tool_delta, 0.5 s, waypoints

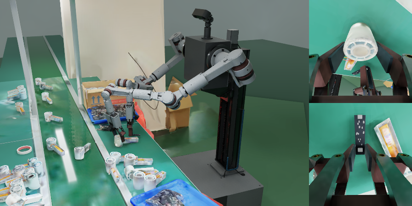R -148 841 1762, 1 100 0, -6 0 -100, 19. L -207 834 1671, 17 95 27, -73 -5 68, 55. Camera 880, 0 34 94, 100 0 0

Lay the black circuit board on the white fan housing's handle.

R500500477499500500498 L500500500500500500495
